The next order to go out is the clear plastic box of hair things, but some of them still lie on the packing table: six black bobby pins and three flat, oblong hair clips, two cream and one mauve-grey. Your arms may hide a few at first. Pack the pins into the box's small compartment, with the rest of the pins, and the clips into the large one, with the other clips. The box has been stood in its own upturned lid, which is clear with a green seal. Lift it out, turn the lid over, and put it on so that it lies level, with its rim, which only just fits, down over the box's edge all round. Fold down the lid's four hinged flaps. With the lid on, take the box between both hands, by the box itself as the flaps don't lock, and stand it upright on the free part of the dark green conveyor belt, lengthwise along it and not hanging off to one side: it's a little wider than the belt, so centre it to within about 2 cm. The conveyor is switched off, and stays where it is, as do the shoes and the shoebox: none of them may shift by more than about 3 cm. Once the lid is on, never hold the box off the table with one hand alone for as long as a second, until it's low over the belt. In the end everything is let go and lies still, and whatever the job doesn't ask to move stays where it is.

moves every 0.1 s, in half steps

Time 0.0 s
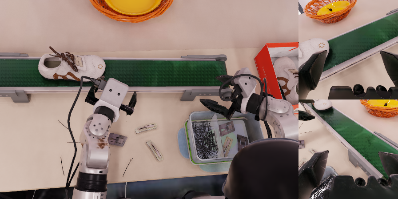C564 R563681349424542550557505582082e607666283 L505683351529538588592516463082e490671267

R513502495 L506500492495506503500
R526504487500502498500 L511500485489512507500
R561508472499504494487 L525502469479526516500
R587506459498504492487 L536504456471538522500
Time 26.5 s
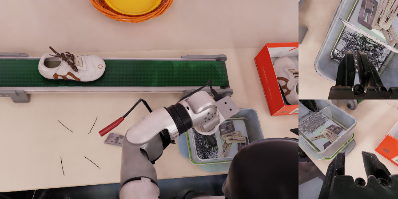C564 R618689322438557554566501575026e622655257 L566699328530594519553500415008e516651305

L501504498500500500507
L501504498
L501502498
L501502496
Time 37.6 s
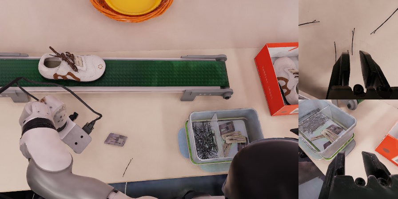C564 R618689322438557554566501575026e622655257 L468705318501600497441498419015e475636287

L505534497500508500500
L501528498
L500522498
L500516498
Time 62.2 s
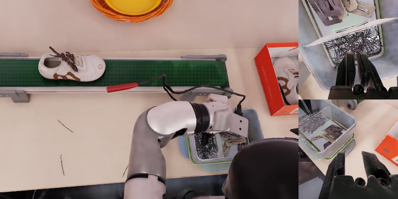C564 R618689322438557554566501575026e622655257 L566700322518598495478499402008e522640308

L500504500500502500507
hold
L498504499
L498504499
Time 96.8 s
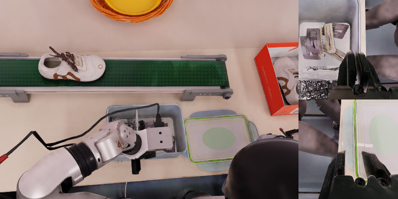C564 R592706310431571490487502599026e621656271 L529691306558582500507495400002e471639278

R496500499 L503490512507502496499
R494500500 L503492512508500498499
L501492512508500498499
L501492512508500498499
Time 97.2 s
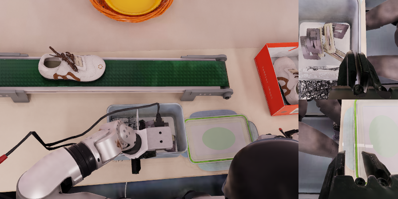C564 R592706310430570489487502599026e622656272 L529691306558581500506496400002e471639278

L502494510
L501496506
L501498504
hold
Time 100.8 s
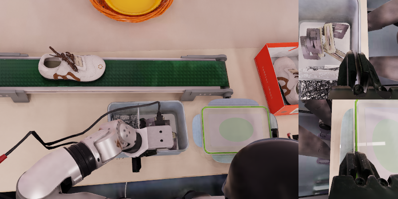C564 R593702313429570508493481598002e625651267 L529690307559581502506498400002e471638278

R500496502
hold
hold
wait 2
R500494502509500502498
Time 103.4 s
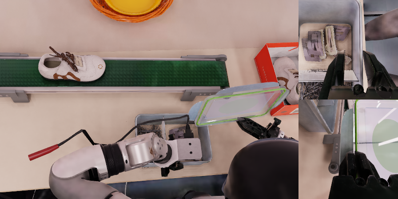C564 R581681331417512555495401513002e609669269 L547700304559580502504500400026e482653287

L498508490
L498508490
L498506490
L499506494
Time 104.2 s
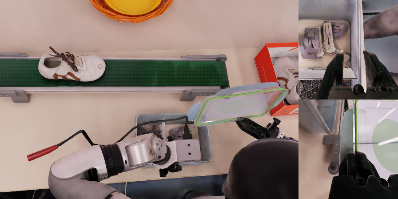C564 R581681331417512554495401513002e610669269 L546700303558582501504499400027e480651286

L462434506499500496500
Re516490492 L451404510498500492500
Re520486491 L456382538495502481500
L474376558493504471500
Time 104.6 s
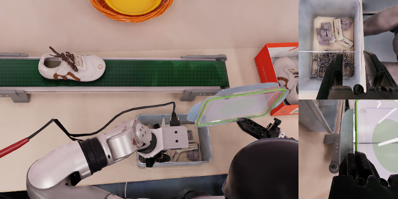C564 R581682331417512554494401514002e611667268 L536685308561579499504497400027e474641284

L497374579491502465500
L513376583489500466500
L527394574488500468500
Re517486494 L528412563489500474500
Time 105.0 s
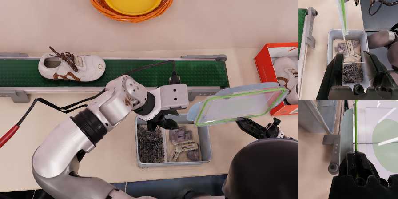C564 R581681331417512554495401513002e612667268 L539665321574567493500491400027e477636290

Re519486493 L520440545491498482500
L512458530495496487500
L504476516496496493500
L502480510
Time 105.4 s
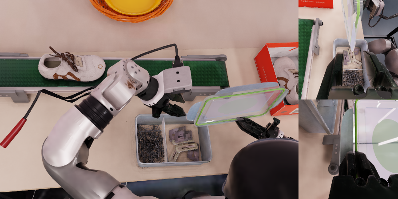C564 R581681331417512554495401513002e613666267 L541660326578562492500486401027e480636294

L501484506
L503486505
L503488503
L503488503
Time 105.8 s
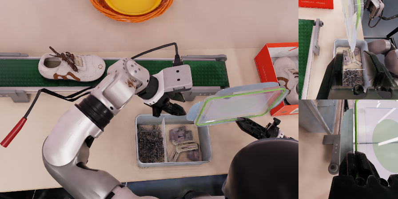C564 R581681331417512554495401513002e614666267 L541659326578562491500486401027e481635294

L501490504
L501492504
L500496502
hold
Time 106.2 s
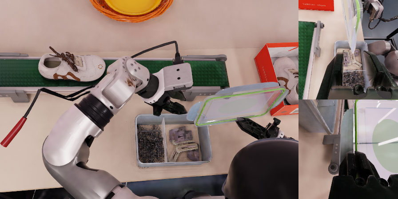C564 R581681331417512554495401513002e614665267 L541658326579561492500487401027e481635294

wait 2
Le509528502
Le520556507
L495500505e520550505
L492494510507496502500
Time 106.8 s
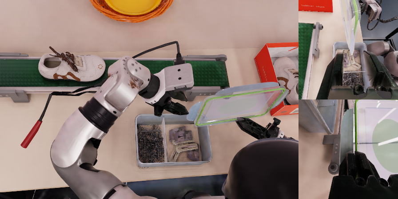C564 R581681331417512554495401513002e614665267 L541658326579561492500487401027e483641295

L495500503
L503504495
L503506495
L500504498
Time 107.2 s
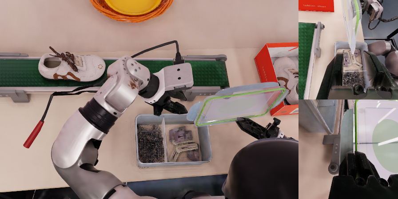C564 R581681331417512554495401513002e614665267 L541658326579561492500487401027e483642295

hold
hold
hold
hold
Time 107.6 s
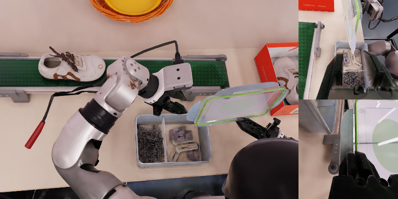C564 R581681331417512554495401513002e614665267 L541658326579561492500487401027e483643295

hold
L508508498
L514516498498498499500
L525526500
L533532500
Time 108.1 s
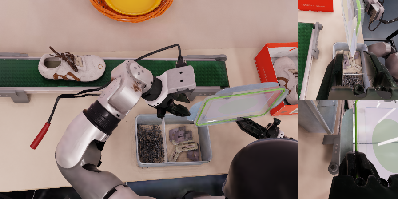C564 R581681331417512554495401513002e614665267 L543660326580560492500486401027e484645295

L529528499
L518520499
Re508492498 L508512500500500502473
Re508492498 L504506499500500500473
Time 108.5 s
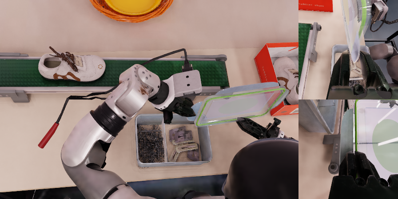C564 R581682331417512555494401513002e614665267 L547664326580560492501486401008e487647296

L502504500500500500486
hold
hold
hold
hold
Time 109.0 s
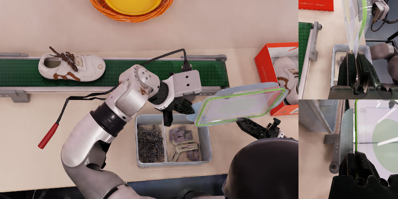C564 R581682331417513555494401514002e615665267 L547664326580560493501486401002e487647296

hold
hold
hold
R500498498500500502518
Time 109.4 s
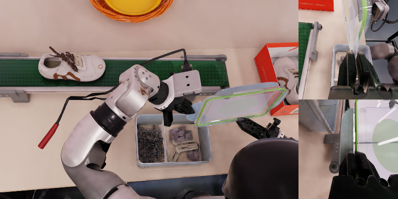C564 R581682331417513555494401514002e615665267 L547664326580560493501486401002e487647296

R500498498500500502518
R500500500500500500512
R504508501 L497498503
R504510501 L497498503
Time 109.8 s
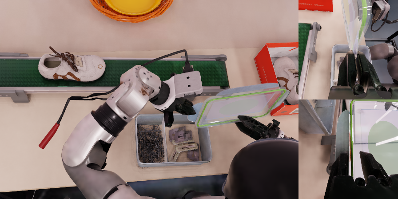C564 R580680331417510554496401512019e615665267 L548664325580560492500486401002e487647296

R502508501
R502508501
R516504492
R529500482
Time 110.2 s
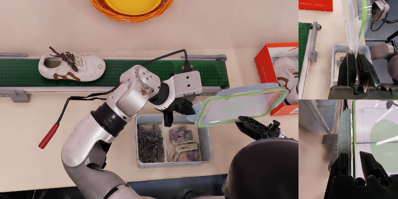C564 R582681330417511555495401513019e616664266 L548664326580560492501486401002e487647296

R552494470489502499500
R567492464479506499500
R564484475461512502500 L483504496500496500499
R552480487447518503500e550424477 L467510492
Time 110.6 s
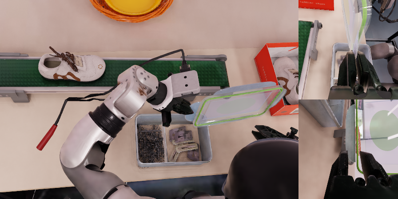C564 R593681325420524555492405530019e621657263 L545665326579561494503486401002e485647294

R529472501438514508500e551408497 L429516473500490502499
R508474508431510511500 L406518454502488500499
R489472513430506516500 L405508442504488499499
R481474515428504516500 L426490438507494494499
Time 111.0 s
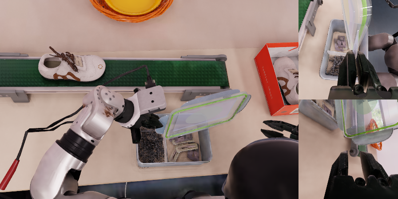C564 R595677326422544544494424565019e628641266 L528670318578563500514484402002e474647280

R475474515426502517506 L453480454509498494499
R475476515423502515506 L472480470509500494499
R476478512423502513505 L491484488507500494499
R478476512422500512500 L499492494
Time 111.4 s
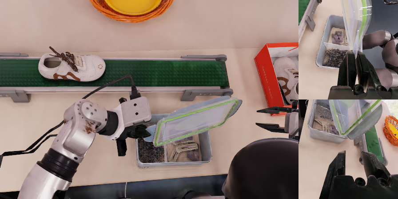C564 R589672329417552521497458591025e628636275 L522668313579561504515487402002e470644271

R480476511426500509500 L503496497e498490499
R480476511426500509500 Le498490499
R488482511436502506500 L501502496
R490484511446502506500 L501504496
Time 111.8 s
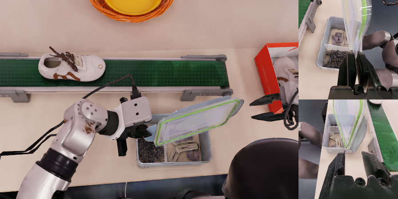C564 R584668330414551498496497600026e625636284 L523667312579561504514488402002e470643270

R498488509462502504500 L500504498
R500490508474504503500
R503492505488504501500
R503492505
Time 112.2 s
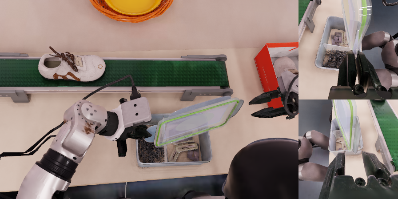C564 R584668330414550491497513599026e623637288 L523668312580560504514487402002e470643270

R501492506
R502492508
R502492508
R502490508
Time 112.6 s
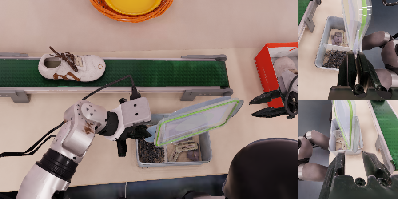C564 R584667331414550491497513599026e623637288 L523668312580560504514487402002e470643270

R501492504
R499494504
R500496502
hold
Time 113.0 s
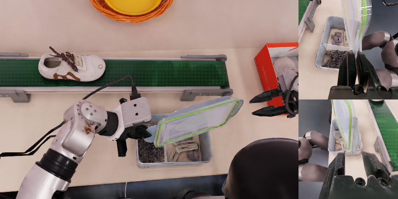C564 R584667331413549492497512599026e622636288 L522668312580560504514487402002e470643270

hold
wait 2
R492504500
R482510503500498498500
R469520500
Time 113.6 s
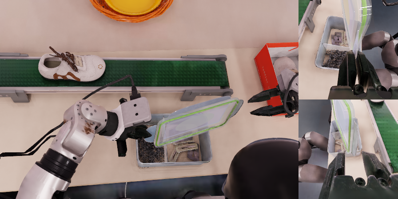C564 R583667331413549492497512599026e622637288 L522668312580560504514487402002e470643270

R458528498497496497500
R466526496
R474522496
R487512497501498498474
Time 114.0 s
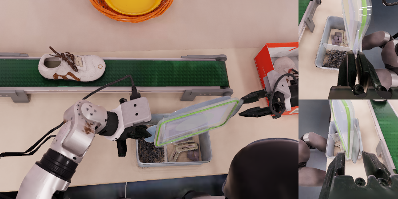C564 R577670331414549490496513599026e621638290 L522668312580560504514487402002e470643270

R493510498500498498474
R498508499500498498488
R500506498
R500506498
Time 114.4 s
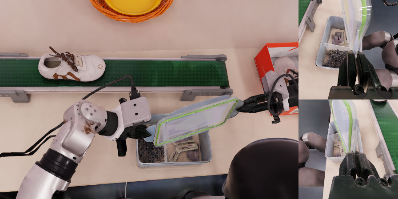C564 R576670332414550491496512599002e621639290 L522668312579561504515487402002e470643270

R500506498
R500506498
R500504498
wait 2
R500500498507498502499 L500498502509502502499
R498500499516498504499 L499498504517504504499
R496498499526498506499e509494487 L496498507529506507499
R496494501533496506499e511492485 L495496512535506508499
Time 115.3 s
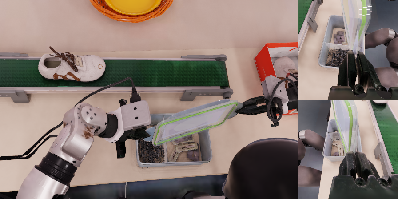C564 R576671331413549493494503600002e622639288 L522669312578562508513496401002e470643268

R495496497540496510498 L493496514542506510499
R496496499547496513499 L492498517551508512499
R493498498559494512499 L490502519561510513499
R494498500569492511499 L489504523570510515499
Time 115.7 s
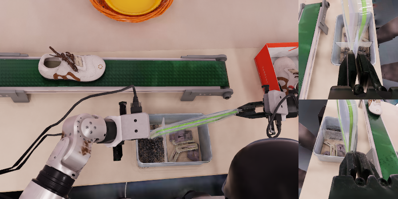C564 R574673330410544503491475596002e624641284 L520671314574563522508525403002e470645262

R493506498577492509499 L488508526579512517499
R493512496583492510499 L488512526584512520499
R492524492584494505499 L488518524585514519499
R491532490585494503499 L488524519584514522499
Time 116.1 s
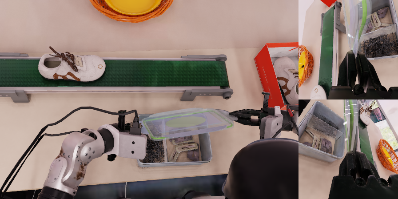C564 R573676331408534520491432573002e622649280 L517676317570554547498567425002e473652254

R493538487581496500499 L491530515580514521499
R495542487576498497499 L494534508573514521499
R496542484567498495499 L497534503564514517499
R497542486559498495499 L500536498555514515499
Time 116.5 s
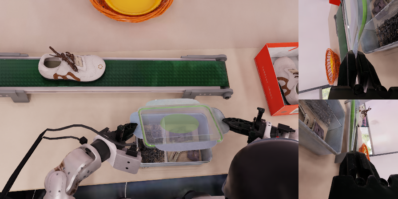C564 R571684330409522535491407537002e617661275 L515682320568537563486591461002e478660251

R498540486548498494499 L501534496545512513499
R500540485538498494499 L503532495538512511499
R500536485530498495499 L505528495529510507499
R499534488526500496499 L503526495524508506499
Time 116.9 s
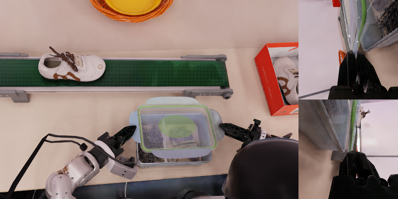C564 R571689329409515540490402514002e612666273 L515688321570527567479596484002e482664251

R497524488514500497499 L502518493514504505499
R496512491506498499499 L503510495507502502499
R497502495 L503502497
R499500494 L503500497
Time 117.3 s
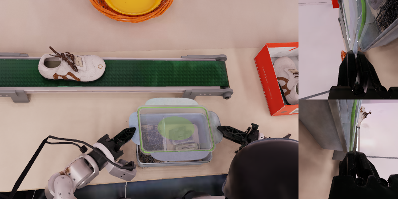C564 R571691328410515540488401510002e612666273 L514690321570525567476596488002e483665251

R499500494 L503500497
R499500494 L505500497
R499500494 L503500497
R499500494 L503500497
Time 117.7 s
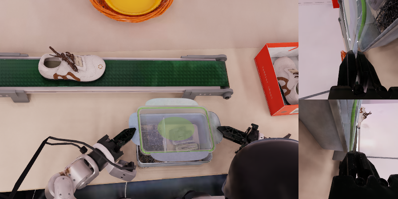C564 R571692328410515540488401510002e612666273 L514690321570525567477597488002e483665251

R499498496
R497498497
R498498499
R498498499
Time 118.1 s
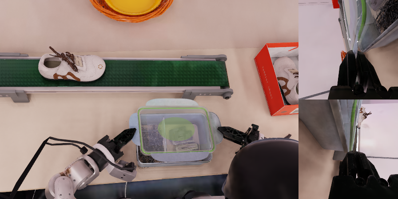C564 R571692328410515540488401510002e612666272 L515690320570525567477597488002e483665251

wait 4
R498498484500502500499 L501500489500504500499
R498498468500506500499 L503500479500506500499
R498506476 L502508483
R499512494 L501514496
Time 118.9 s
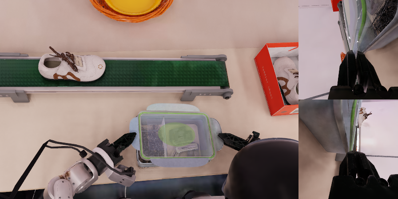C564 R571692324411515542489401510002e612667267 L515691318571525565476597489002e483665249

R497518503 L500520500
R498526499 L501524498
R497522497 L501518496
R497518495e507494504 L500514494
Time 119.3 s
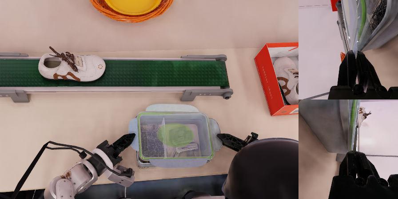C564 R571694324411513543490401509002e612667268 L514693318571524566477597490002e483665250

R493516489e509494496 L497510488
R490514484 L493508481
R485512481 L488508478
R485512481 L489508480
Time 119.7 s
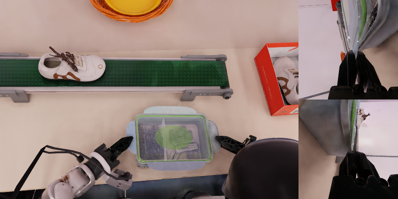C564 R569694322411512543491401508002e613666266 L513694316571523566477597491002e483664249

R490514486504498491499 L492518484503502495499
R494518491510498489499 L497526486508502492499
R499522494513498486499 L499532490510502491499
R499522496515500486499 L502532493511502493499
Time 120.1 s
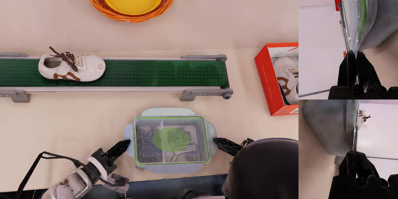C564 R568695321411512544488401502002e613667265 L512696315572515567482598497002e484665249

R501522498509500487499 L505528495505502497499
R502522500504500491499e510490506 L505524495
R501520498498500492499e510490508 L505518495
R501520496496500493499 L503514497
